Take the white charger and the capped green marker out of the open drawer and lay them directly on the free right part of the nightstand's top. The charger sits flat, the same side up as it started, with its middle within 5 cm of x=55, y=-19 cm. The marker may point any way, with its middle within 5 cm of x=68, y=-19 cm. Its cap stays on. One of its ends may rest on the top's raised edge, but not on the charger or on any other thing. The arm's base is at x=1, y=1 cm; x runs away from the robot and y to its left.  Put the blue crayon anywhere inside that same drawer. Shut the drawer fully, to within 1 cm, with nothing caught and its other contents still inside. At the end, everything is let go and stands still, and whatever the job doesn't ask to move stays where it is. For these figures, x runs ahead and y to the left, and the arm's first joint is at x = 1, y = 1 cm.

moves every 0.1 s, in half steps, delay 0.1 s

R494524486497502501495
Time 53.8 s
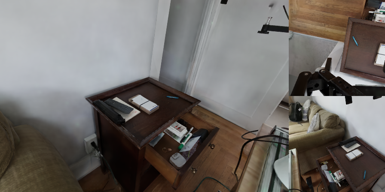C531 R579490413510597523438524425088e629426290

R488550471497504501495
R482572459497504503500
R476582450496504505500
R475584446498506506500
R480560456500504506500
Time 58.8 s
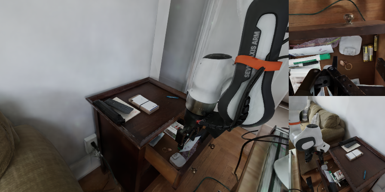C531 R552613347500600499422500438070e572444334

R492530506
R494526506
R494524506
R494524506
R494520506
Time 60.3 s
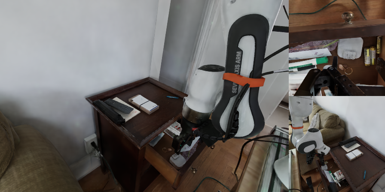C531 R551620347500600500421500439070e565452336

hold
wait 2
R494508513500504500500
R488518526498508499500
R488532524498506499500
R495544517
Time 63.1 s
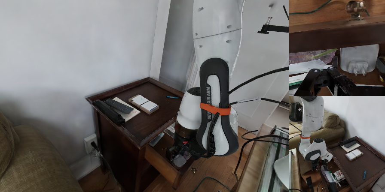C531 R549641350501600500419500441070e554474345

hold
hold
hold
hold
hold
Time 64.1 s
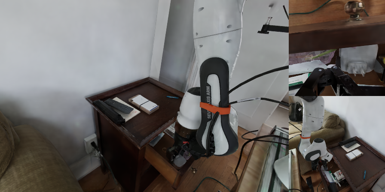C531 R549641350500600500419500441060e555473345

R500500500500500500460
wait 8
R493474508
R487448515
R484414518
R486382517
R496350507
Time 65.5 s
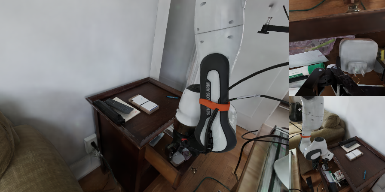C531 R546636353498600501419499442060e558467344

R505328497
R514360490
R521356494
R525354501
R526364529497488495490
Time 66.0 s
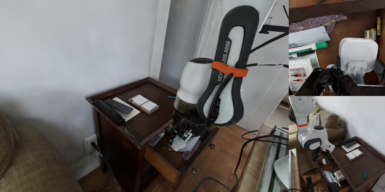C531 R544614355499600500419499442060e572447337

R526370556499476497490
R530402577501468498490
R533432588501464496490
R532458584499464496490
R522478582499464496490
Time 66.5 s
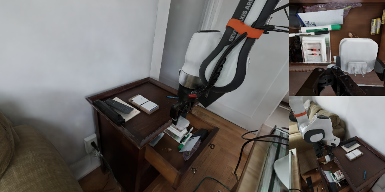C531 R548598370498600501429499429060e588436334

R515486586499464496490
R512492590499464496490
R507498563497474495490
R506502567497474495490
R507504571497470495490
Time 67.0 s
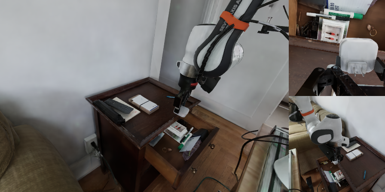C531 R550596385498600501443499418060e593436339

R509504585498466493490
R508504568498474493490
R509504572497474495490
R508504576497470495490
R508502587497466495490
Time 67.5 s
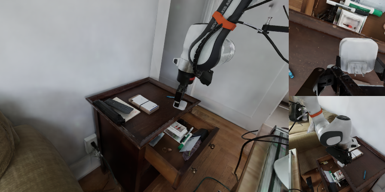C531 R551596398498600501458500409060e595439345

R508502568499474496490
R509504572499474496490
R508506576497472495490
R508504587498466493490
R509520593498466493490
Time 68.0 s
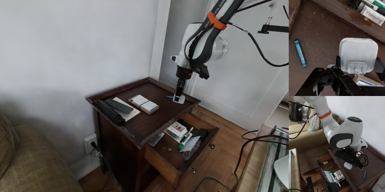C531 R552596410498600501472500404060e597443351

R509536591497468495490
R508546576497474495490
R503558549497482495490
R501558530497488495490
R500554515499494496490
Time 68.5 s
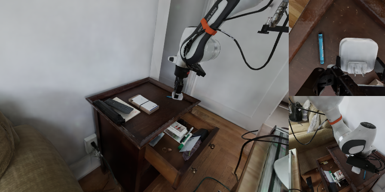C531 R554602424498600500487500401060e598450359

R501544511500496494490
R503534511502496494490
R502526513504496495490
R502518513506498495490
R502516513506498495490
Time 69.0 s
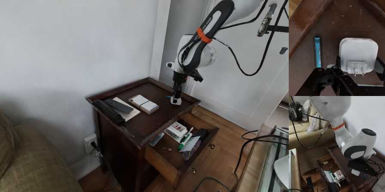C531 R554610424498600497488497401060e598456364

R503516511506498495490
R501518511506498495490
R501516511506498495490
R501516511506498495490
R503510511506498495490
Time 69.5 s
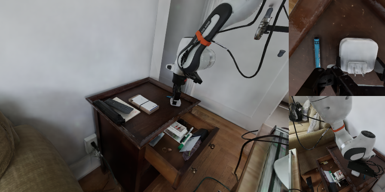C531 R554612424498600498488497401060e597458365

R503506511506498495490
R503502511506498495490
R503502511506498495490
R503502511504498495490
R501502509
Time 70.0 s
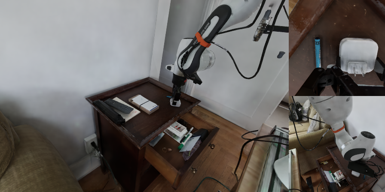C531 R554613425499600499490499401060e596459366

R501502504
hold
hold
hold
hold
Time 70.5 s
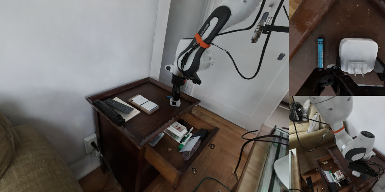C531 R554613425500600500490500401060e596459366

hold
R501498498500500500514
R501498498500500500510
R501460498500500500510
R501424496
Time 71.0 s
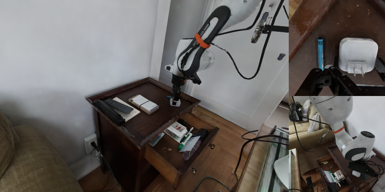C531 R554613425500600500489500401070e596457365

R504400480500508500494
R507386456498518499494
R512406435496532501500
R514430421493544502500
R517458411492552504492
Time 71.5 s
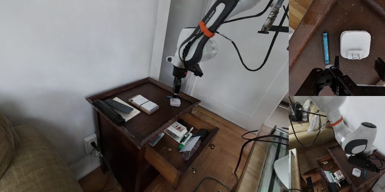C531 R553600424500600502478502403064e597450359

R516476409492554504492
R514484408496556505494
R513488412499556504500
R514488414501558504492
R514486416501558504492
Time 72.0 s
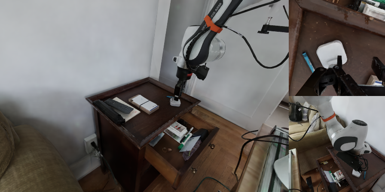C531 R555599412499600499449499414055e597445353

R516486417501558504495
R518484417501558504500
R519484420501558504493
R519484420501558504492
R519486420501558504493
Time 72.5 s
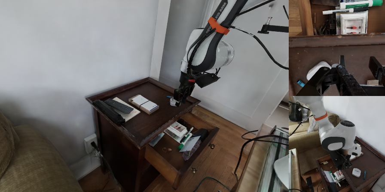C531 R556600399497600499423497437044e594441348

R519486420501558504500
R519486420501558504492
R520486422503558503492
R522486425503558503494
R522488425501558503500
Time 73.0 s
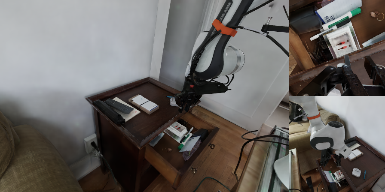C531 R557601385495600500404495471032e592439342

R521490427501558503491
R522492431501558503491
R520496435501558503493
R518500436501558503500
R518508443501558503500
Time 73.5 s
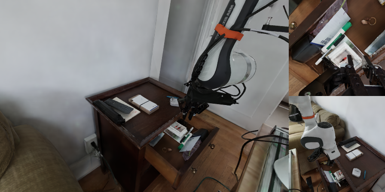C531 R559603374494600502400494506023e588438339

R517514447501558503500
R516528457501558503500
R517540466501558503500
R517554478499558502500
R519564487499558502500
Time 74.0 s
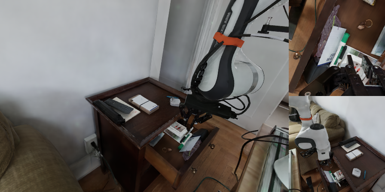C531 R559607367493600505409492540023e585442343

R514576494499556502500
R511582499499552502500
R507568498499538502500
R507564498497524501500
R506554500500514500500
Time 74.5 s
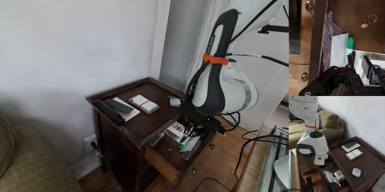C531 R560619366493600506422491562023e581453354

R506546502500508500500
R504540499
R504532499
R506528500
R508524500
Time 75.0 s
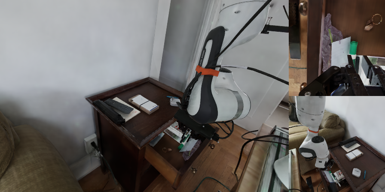C531 R560626366494600505424491565023e579462360

R508522500
R510522501
R510518501
R510512501
R510506501
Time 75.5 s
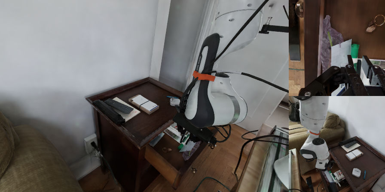C531 R560629366494600505425492566023e578466362

R510502501
R512500502
R510498501
R509498499
R506498495
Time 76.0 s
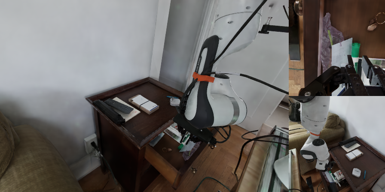C531 R561630367494600506425491566023e579467363

R502498494
R498498493
R497498495
R499498497
hold
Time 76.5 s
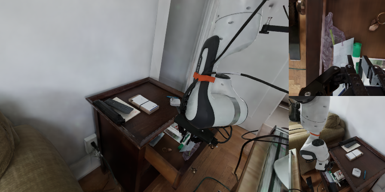C531 R561630366494600506424491565023e579467364

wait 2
R496518505502502501500
R493532508
R491544510501504503500
R489546509
R490546512
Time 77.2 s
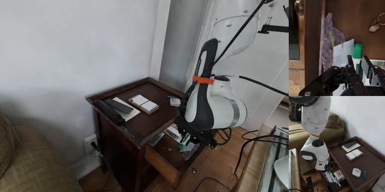C531 R561633366493600507425490565023e579470365

R490542512e482544511
R492538512e479536506
R494534513
R496526511
R495526509
